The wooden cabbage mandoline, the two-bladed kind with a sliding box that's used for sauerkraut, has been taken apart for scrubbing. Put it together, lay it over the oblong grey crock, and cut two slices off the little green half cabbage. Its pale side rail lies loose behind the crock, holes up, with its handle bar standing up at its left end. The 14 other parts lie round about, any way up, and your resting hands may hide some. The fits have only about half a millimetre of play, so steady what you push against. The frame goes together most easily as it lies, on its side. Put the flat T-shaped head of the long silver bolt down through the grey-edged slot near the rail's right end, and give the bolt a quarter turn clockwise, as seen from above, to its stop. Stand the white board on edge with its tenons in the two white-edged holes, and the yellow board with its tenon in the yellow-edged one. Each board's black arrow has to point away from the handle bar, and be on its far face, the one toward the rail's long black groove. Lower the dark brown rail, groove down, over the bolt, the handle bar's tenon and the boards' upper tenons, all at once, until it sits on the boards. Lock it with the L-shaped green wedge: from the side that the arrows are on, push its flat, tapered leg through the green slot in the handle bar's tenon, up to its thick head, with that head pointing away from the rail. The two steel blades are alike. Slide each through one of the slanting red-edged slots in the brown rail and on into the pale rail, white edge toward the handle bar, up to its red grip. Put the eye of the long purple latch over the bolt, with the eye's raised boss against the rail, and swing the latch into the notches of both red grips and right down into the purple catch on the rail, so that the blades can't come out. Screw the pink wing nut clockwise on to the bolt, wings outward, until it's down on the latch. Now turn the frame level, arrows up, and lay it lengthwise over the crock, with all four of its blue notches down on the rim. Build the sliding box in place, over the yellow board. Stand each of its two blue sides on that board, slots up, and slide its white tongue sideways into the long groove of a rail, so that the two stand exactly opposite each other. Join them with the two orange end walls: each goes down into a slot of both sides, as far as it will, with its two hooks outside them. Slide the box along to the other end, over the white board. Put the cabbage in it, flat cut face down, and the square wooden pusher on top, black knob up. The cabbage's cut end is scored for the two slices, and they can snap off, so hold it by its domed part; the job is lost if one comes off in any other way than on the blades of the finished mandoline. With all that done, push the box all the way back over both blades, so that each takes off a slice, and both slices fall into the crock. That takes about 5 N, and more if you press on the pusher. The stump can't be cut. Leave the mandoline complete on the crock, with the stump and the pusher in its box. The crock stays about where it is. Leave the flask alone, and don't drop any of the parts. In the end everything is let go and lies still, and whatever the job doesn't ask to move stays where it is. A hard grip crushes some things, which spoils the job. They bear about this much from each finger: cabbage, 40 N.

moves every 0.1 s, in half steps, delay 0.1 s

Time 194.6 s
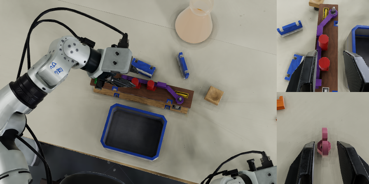C575 R584723256584550520524498403024e544693201 L499692308574565483478499402028e434668281

R513508505e495508507
R513508505e495508507
R513508503
R509506502502502500476
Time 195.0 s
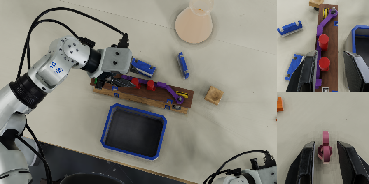C575 R586724256584550520524499403024e544694201 L499692308574565483478499402028e434668281

R502504502502502500476
R500502502502502502490
R498502502
R498504502
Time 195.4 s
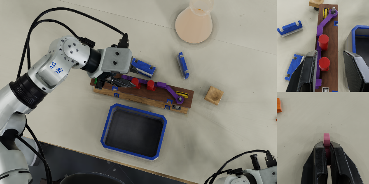C575 R587724256585550519523498403005e544694202 L499692308574565483478499402028e434668281

R499504504
hold
hold
hold
hold
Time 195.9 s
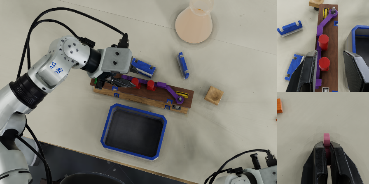C575 R587724257584550519523499403005e544694202 L499692308574565483478499402028e434668281

R500490498 L486510509503502512500
R500478498 L471520517505504525500
R488464509500486498496 L451536531509504541500
R480454519499472496496 L440546535511504549500
R460452533500450498496 L449546531509502543500
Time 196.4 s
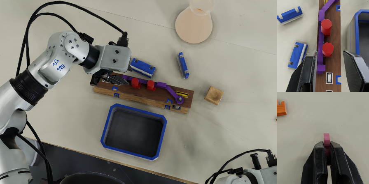C575 R586721257583551523526500404005e545692201 L494695311563576483475500403028e435665282

R446452544500434500496 L462540523508502535500
R437456550500426500496 L480524512504502520500
R434458553500424500496 L491512508504502509500
R433462551502426500496 L498504502
